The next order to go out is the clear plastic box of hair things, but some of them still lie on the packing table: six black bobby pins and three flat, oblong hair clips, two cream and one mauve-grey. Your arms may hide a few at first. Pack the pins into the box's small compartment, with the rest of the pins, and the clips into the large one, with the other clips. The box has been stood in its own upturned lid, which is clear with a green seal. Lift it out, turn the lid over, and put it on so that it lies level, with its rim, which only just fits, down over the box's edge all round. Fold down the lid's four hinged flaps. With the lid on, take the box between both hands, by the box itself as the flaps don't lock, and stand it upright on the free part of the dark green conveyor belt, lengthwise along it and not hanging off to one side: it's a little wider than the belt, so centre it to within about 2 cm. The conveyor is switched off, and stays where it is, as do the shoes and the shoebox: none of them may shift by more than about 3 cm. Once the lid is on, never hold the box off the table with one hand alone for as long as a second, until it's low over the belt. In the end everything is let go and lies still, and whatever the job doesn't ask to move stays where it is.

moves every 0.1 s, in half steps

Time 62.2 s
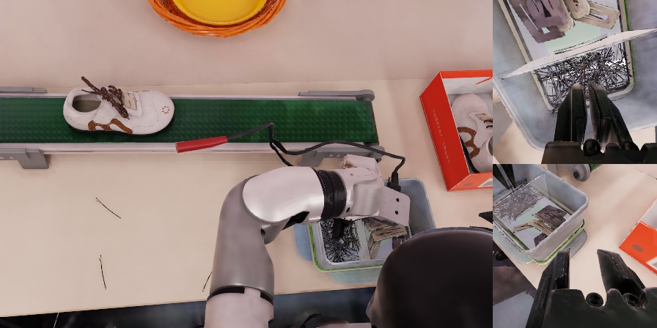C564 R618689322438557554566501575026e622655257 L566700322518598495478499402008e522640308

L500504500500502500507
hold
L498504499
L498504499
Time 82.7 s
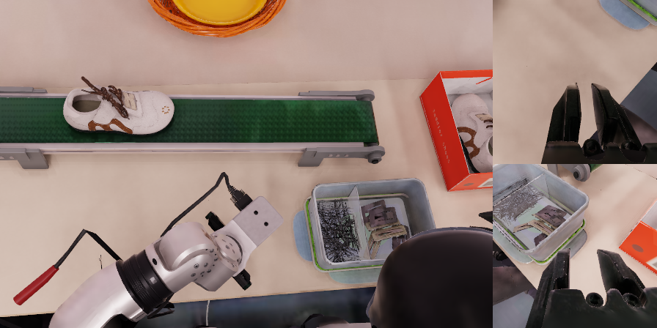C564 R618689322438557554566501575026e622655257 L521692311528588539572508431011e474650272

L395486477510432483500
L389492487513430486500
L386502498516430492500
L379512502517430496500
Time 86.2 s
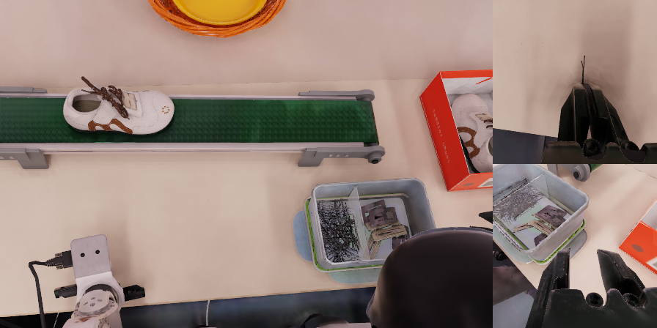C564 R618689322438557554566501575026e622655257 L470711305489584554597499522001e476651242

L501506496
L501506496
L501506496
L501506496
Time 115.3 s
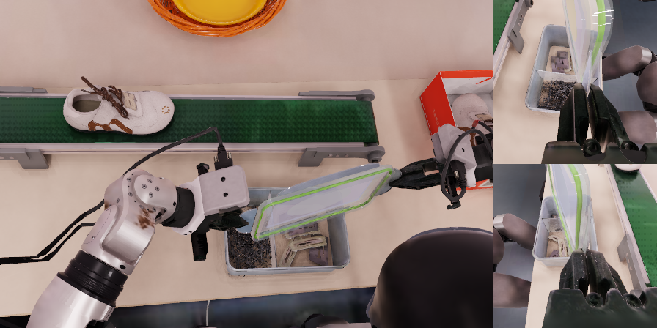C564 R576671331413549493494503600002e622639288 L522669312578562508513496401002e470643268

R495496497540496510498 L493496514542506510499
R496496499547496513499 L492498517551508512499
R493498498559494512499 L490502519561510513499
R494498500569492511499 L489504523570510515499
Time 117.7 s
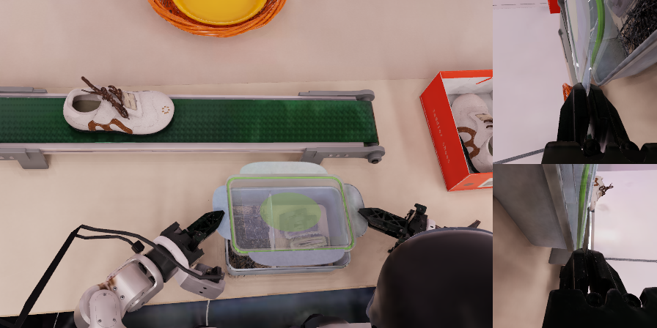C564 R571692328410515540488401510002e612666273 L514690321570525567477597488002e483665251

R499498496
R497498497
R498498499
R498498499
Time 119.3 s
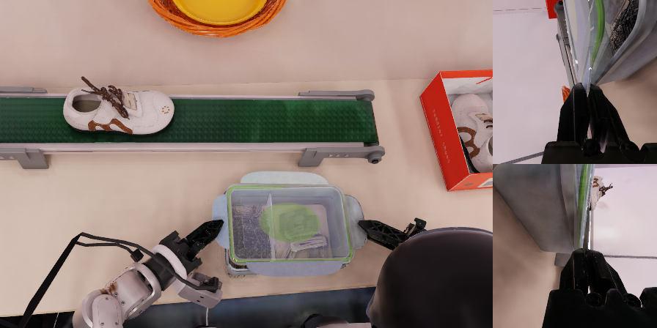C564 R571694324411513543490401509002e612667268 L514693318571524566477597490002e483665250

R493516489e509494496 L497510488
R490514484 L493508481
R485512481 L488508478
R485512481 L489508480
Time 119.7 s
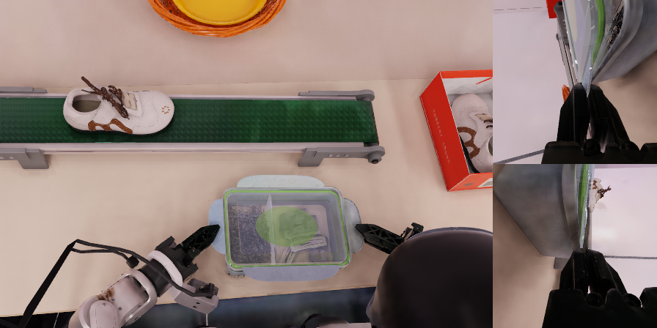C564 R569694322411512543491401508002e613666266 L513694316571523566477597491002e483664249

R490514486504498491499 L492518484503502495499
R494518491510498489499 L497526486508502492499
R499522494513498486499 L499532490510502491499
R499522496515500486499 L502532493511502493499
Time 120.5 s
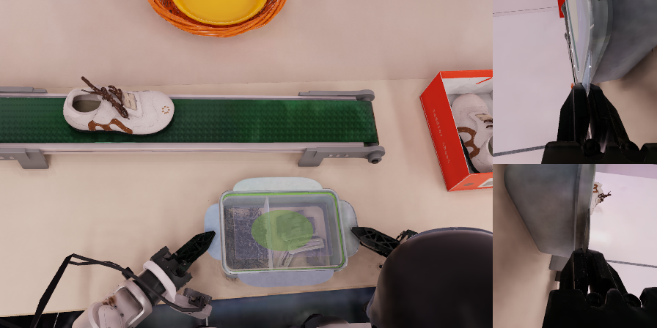C564 R568695321411511543487401497002e614666265 L512698315573511568484599501002e484666251

R501520496496500493499 L503514497
R501520496496500493499 L503512497
R501520496496500493499 L503512497
R501520496496500491499 L503512497
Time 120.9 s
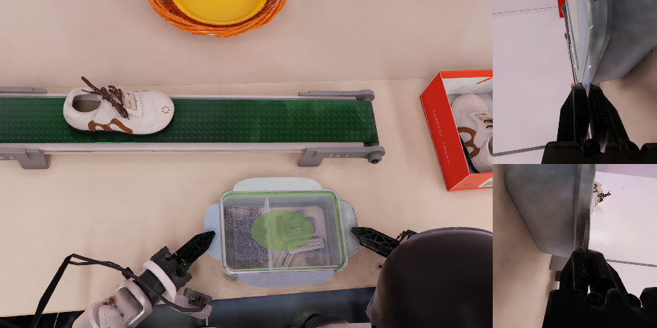C564 R568695321411510544487401498002e614666265 L512698315573511568484599501002e484666251

R501520496496500491499 L503512497
R501520496496500491499 L503514497
R501512496498500490515 L503508497495500503515
R501506496498500490515 L503500497495500503515
R521502493499500494509 L485498489497500503510
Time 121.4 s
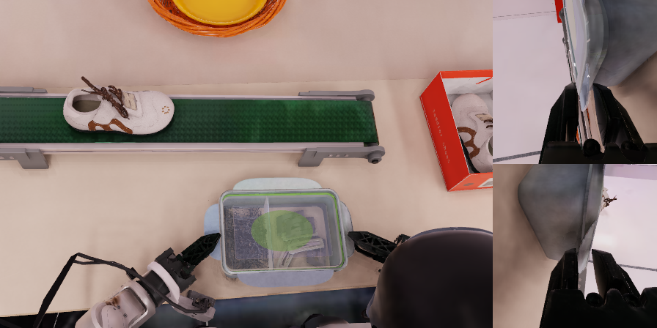C564 R567697319410515541484401501015e614665265 L513698314574513566483599500015e484666250

R541492498 L462496487
R555490496497506497500 L448494482492496500500
R558488493492506494500 L446492481485496500500
R543464499471508493515 L462464487467494494518
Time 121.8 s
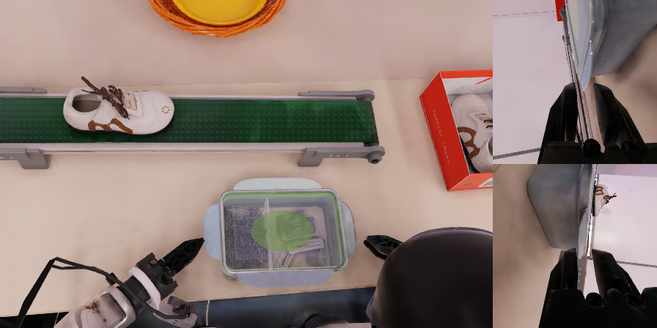C564 R575695317411519541482402507019e618661263 L506696311574516565483598494019e480661249

R522444505453510493515 L478442495450492490518
R501432512439512495519 L510432498437492487524
R488432519435512496513e538438513 L531434498434494484516
R472452530431514497516e531442533 L557456496432492482521
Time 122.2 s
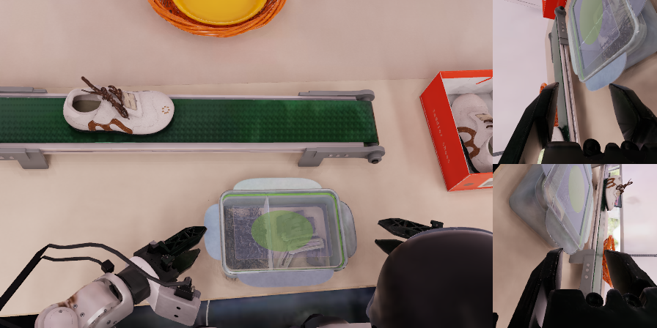C564 R575685319414538535478412541043e624654264 L509685309573536558488590459049e475652247

R459476533426518494510 L573478494427490481515
R450494538422520493514 L582494491423490482521
R450504538421520489510 L581502487422492485515
R450510538420518487514 L575516485423490489516
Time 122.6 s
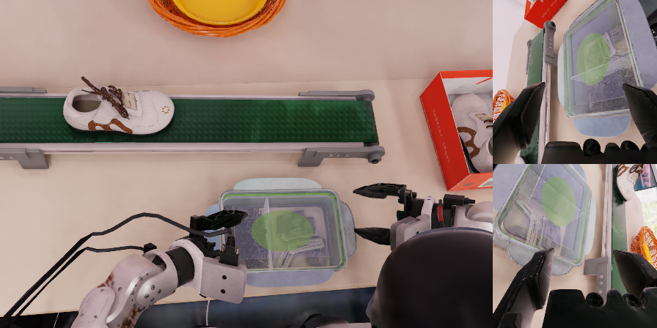C564 R564682325418553521480438576061e623650275 L524681308576549542498567425075e471647251

R451512535418518486510 L568528483422490493509
R453514535420518485514 L550542485428490500505
R457516536419518483510 L535552485435490504500
R464526530421518483509 L517548485452492506500
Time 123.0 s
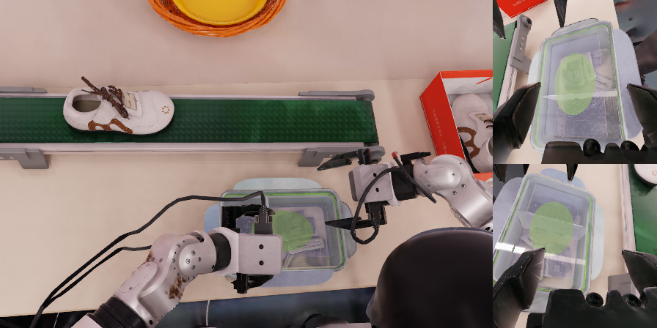C564 R553682329421561502482474595077e616652290 L533683308576559528504539408081e472651260

R471532524423518482505 L507538486467494506500
R481538515434518484500 L498524490481496505500
R486538512442516484500 L497512497490498502500
R496528509460512488500 L496506499
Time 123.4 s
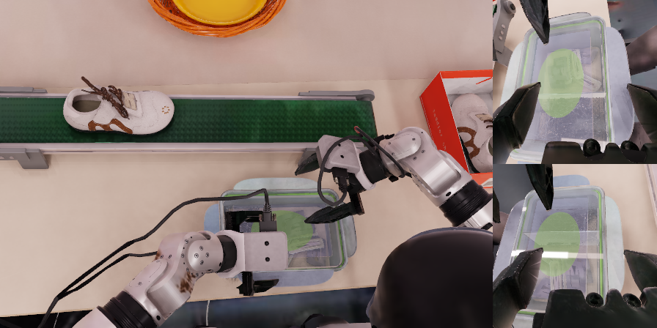C564 R546689330426563479488519597081e603652300 L535687306575563521505526404081e473653262

R501516510475510492500 L494504501
R505504511488506495500 L492504502
R502496510497504497500 L494504501
R503494512 L494502501
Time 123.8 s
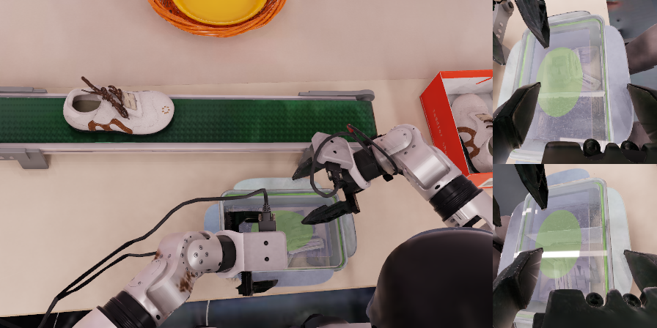C564 R546691330427563475490527596081e600652302 L535687306574564521505525403081e473653263

R503492512 L497500503
R505494511
R505494511
R505494511
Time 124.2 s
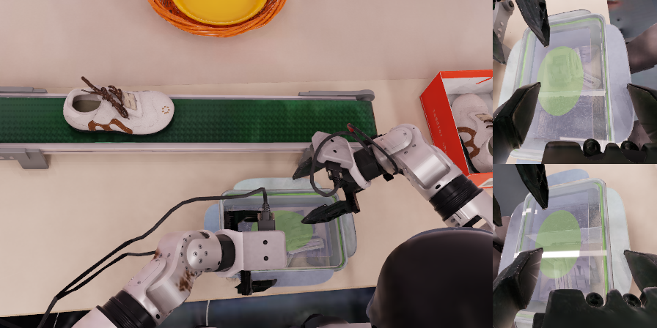C564 R546691330427563475491527596081e600652302 L535687307574564521505525403081e473653263

R504494509
R503498505
hold
hold
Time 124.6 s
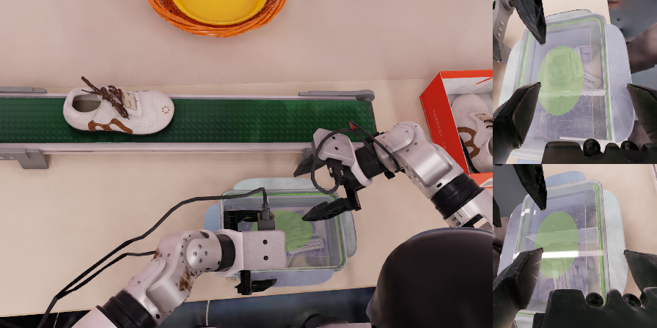C564 R546690331426563476492527596081e600652302 L534687307574564521505525403081e473653263

hold
R499510496 L500508498
R499520490 L500518498
R499530488 L500528498
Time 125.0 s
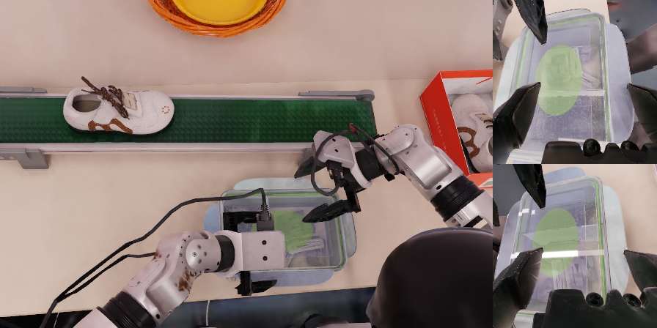C564 R547691331427564477493527596081e601652302 L535688306575563520506524403081e473653262

R497534488 L500534502
R496532484 L500532508
R499530482 L500526515
R499518473 L497518519
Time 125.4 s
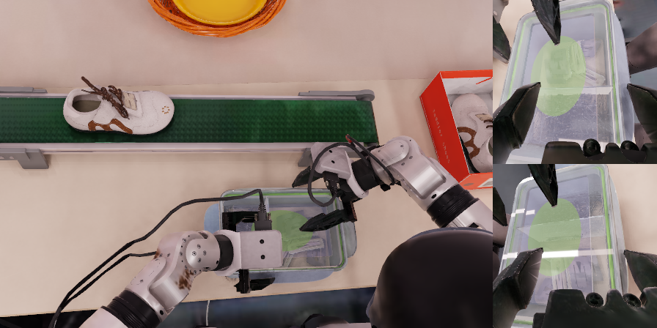C564 R547696329426564477493527596081e601655300 L535693308575563521506524403081e475656263

R498510469 L497512521
R498504476 L498506515
R498502484 L498504509
R495500497 L497500497
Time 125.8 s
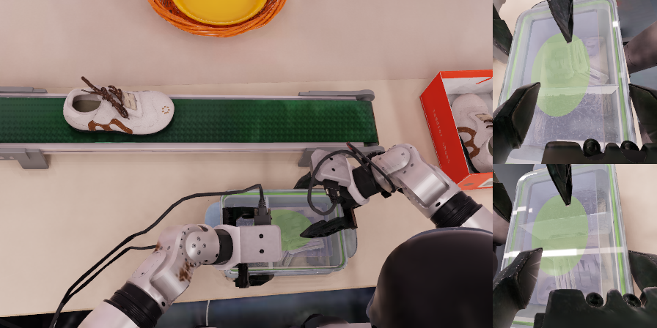C564 R547697327427565478494525597081e602655299 L535695310575563519505523403082e475657265

R494500510494498501500 L498498484
R497470513 L498474484
R501444512 L501450487
R509444504516500500500 L495444495511500503500
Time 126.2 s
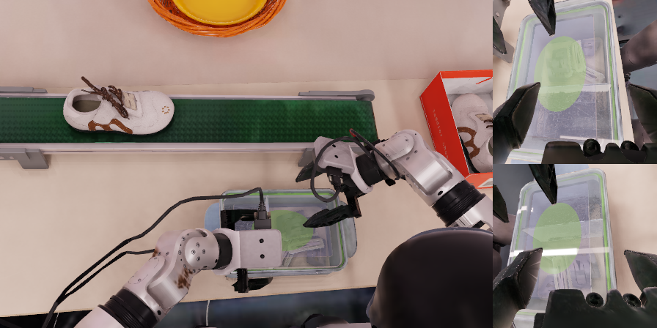C564 R547693330428565478493526596081e602653301 L534691308574565521505525403082e474655263

R512456497533500502500 L491452496517498502500
R521468493554500503500 L479460505530496505500
R525472492566500502500 L472464511541496506500
R528472495575500502500 L465466515552496509500
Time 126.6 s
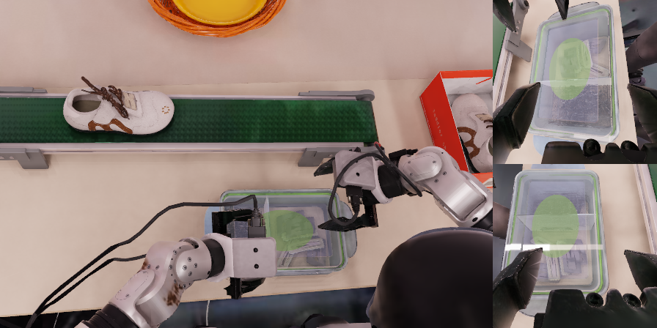C564 R554687329429570501495495600081e613651292 L529685307570563533508540408082e471648257

R526468497577500501500 L462466520558496510500
R526466497579500501500 L460464523561496511500
R526466497579500501500 L458464523561496513500
R526466497579498501500 L456470523561496513500
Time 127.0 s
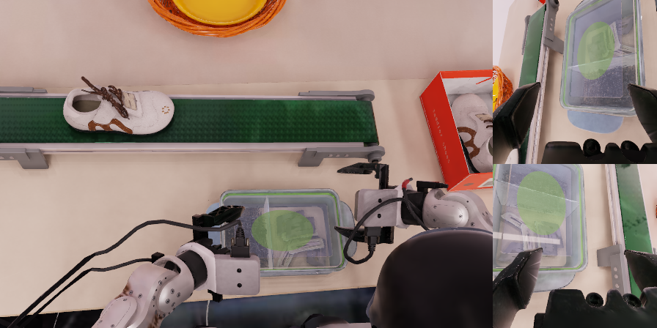C564 R560684329430566529497456590081e622650281 L522682310565554553508564424082e471644249

R528468497579498501500 L456474523561496513500
R527474493578500499500 L460484523557496514500
R526480489578502497500 L462492520553496513500
R523488486576504497500 L468500519547496513500
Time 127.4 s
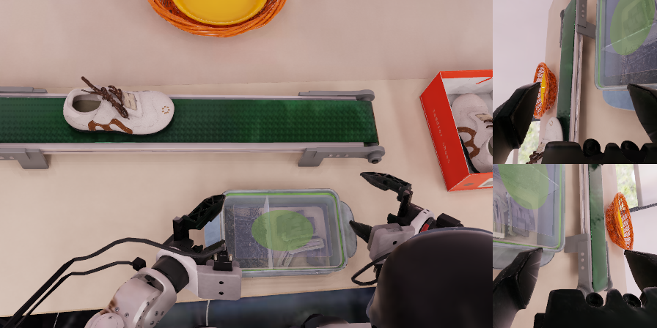C564 R567680329434544561497417556081e626647268 L514679315558534574505589455082e473647243

R524496481571504496500 L471508518542496512500
R519504479557504496500 L481512513535498510500
R515510480544504495500 L484516508529498509500
R506522484524502498500 L494528500516500506500
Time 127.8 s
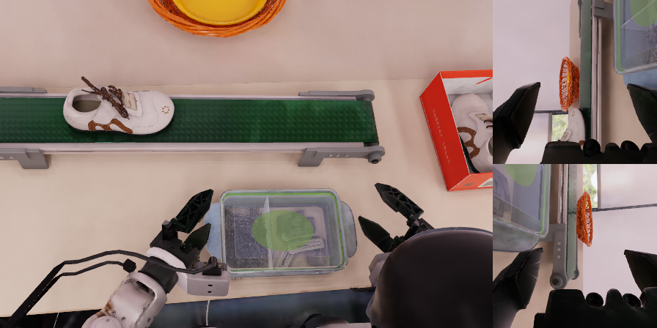C564 R571679327437521574496403524081e626650261 L510680319554519582501597476082e476652243

R501538487508500498500 L501538496
R497544486 L506540492
R492542485 L508538492
R488538485 L515532492
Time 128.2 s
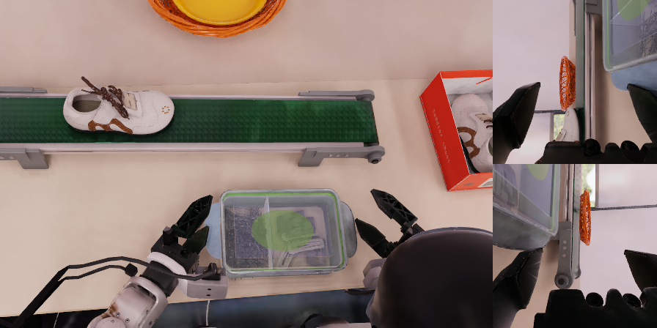C564 R571684327437519575495402521081e624653261 L510686319554518582500598478082e478656244

R481534484 L521528493
R475526484 L525522494
R473520484 L528516495
R480518485 L521512495
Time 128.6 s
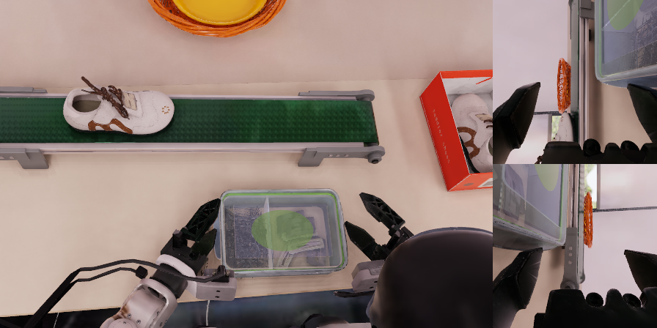C564 R568687327437519575495402521081e622657261 L513689320554518582500598478082e479658244

R488514485 L515508494
R498524486 L502518493
R507536488 L496530493
R507544486 L496540493
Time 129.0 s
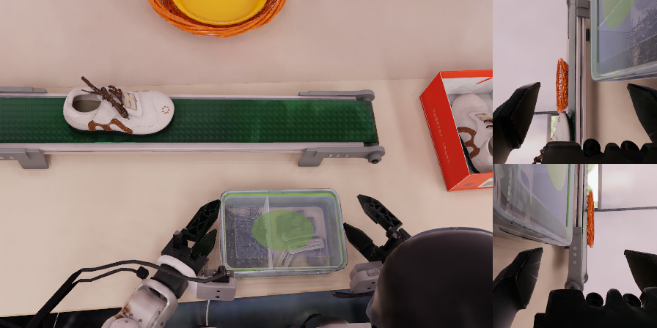C564 R568690327437520575495402521081e621658261 L513692320554518582500598478082e480659245

R502548485 L500542492
R496534484 L504530491
R496522484 L506518490
R496512483 L506508490
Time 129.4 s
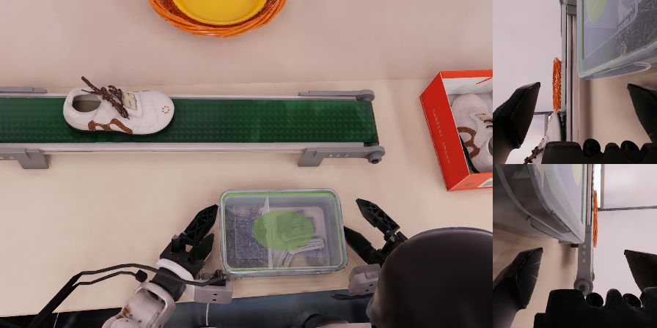C564 R569694327437520575495402522081e620660262 L513696320554519582499598478082e481661246

R494510485 L506504492
R494510485 L506502492
R494510485 L506502492
R497508486 L505502495
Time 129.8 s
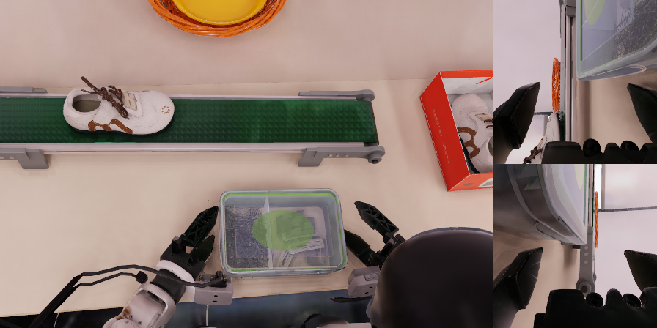C564 R568695326437521575495403523081e619660262 L513696319554519582500597478082e481661246

R498504490 L503500497
R497502495
hold
hold
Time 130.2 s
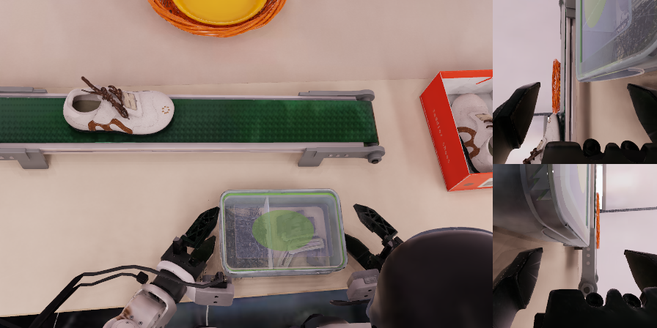C564 R568695325436521574495403523081e619660261 L513696319555519581500597478082e481661246

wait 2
R496500499 L506500500
R485500500 L517500502
R479500499 L524502504
R475500498 L528502505
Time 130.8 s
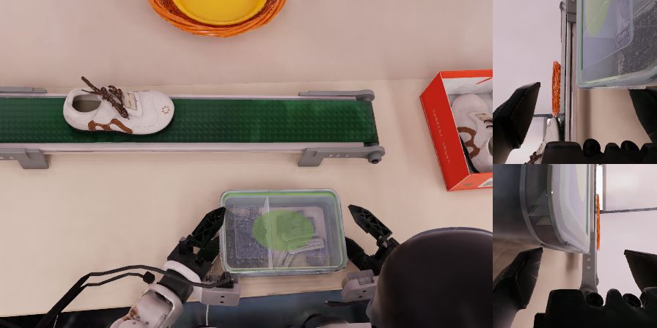C564 R566696325437521575495403524081e618661261 L516696319555519582500597477082e481662246

R482500501 L520502505
R481496499 L519500501
R478496495 L522498498
R476494494501496504500 L524496498499504496500
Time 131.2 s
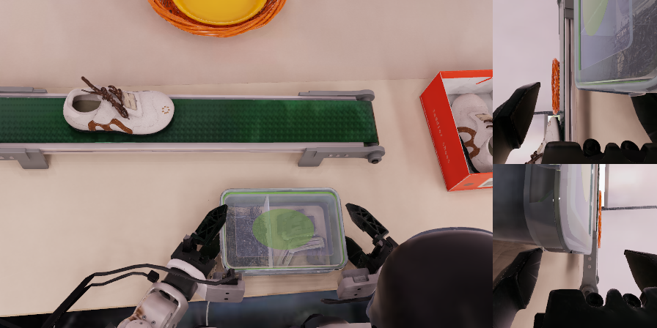C564 R565696326439523576494403524081e617662261 L516697320552520583499597478082e482663246

R473484492501494504500 L524486498499506496500
R473472492501494506500 L526474497500506494500
R471444493500492508500 L528448497500508494500
R467418494502490510500 L529422501502506491500
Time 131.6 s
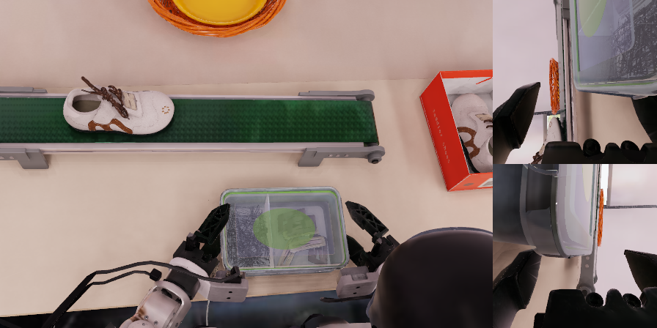C564 R565693326441525577491404525081e618661260 L517694320551524583495597475082e482661245

R466396503503490512500 L530398511505506488500
R465388509503492512500 L531388517505508488500
R465388515502490514500 L533388523505510488500
R462392520503490514500 L534392527505510488500
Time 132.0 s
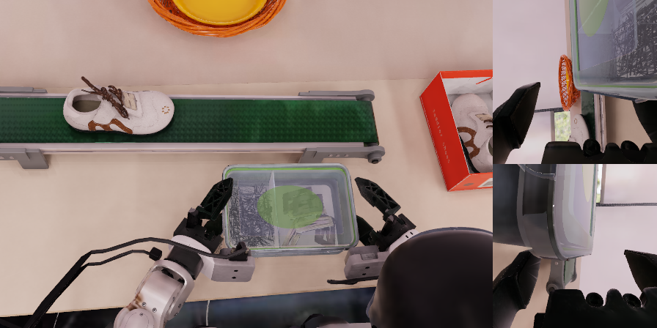C564 R564678331443526578491404525081e621658262 L516679325548524584495597475082e479658245

R465424509503488514500 L533424516505510488500
R466454494503486512500 L533456500505512488500
R465472484503484512500 L534478489503514489500
R463474483505484511500 L534478489506516490500
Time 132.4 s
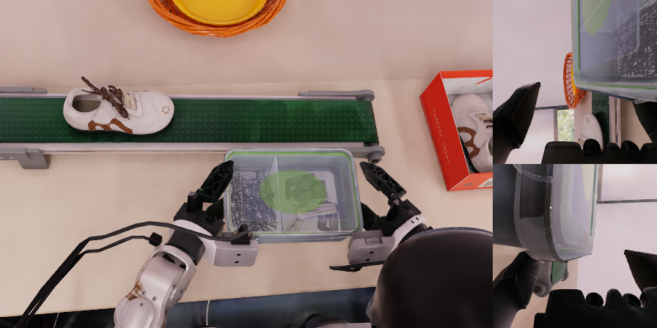C564 R564674333444526579492404526081e621657264 L516674328547524585497597475082e478658247

R465474482505484511500 L534480489506516490500
R465474482505484511500 L534480489506516492500
R465474482505484511500 L534478487506514492500
R465474482505484511500 L534478487506514492500
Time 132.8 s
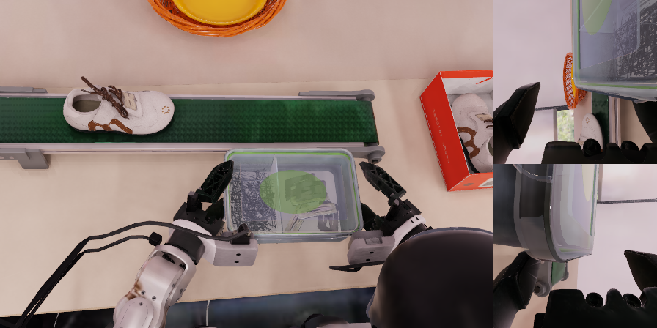C564 R564674333444526579492404526081e621657264 L516674328548524585497597475082e478658247

R465474482505484511500 L536478489506514492500
R465474482505484511500 L536480489506516492500
R465474482505484511500 L534480489506516492500
R465474482505484511500 L536480489506516492500
R465474482505484511500 L534480489506516492500
R463474499505484511500 L534480504506514490500
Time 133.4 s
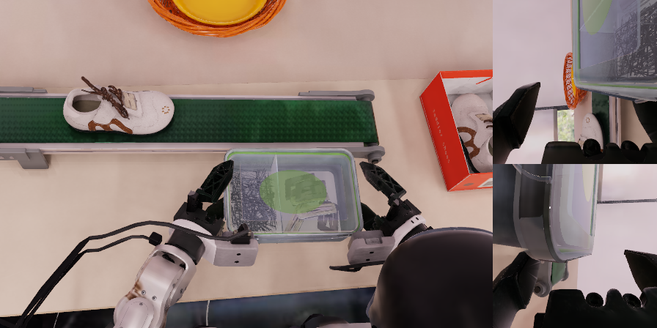C564 R564674333444526579492404526081e621658265 L516674328547523585497597475082e477658248

R460472514505484511500 L532480519506514490500
R458476539505484511500 L529482542504514491500
R456480553503484512500 L529486557504514491500
R455482551502482510500 L528488555502514491500
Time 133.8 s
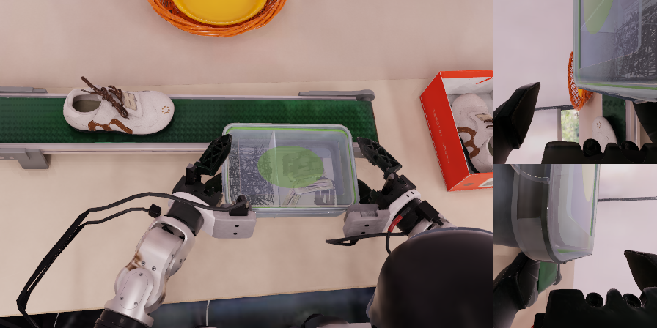C564 R563672344444524579492403524081e618659273 L515672339547521586498597477082e477660257

R455484551501482510500 L528494553500514492500
R454484555501482510500 L527492557500516492500
R455480557503484512500 L528490561502516491500
R453480557502484510500 L530492560502516491500
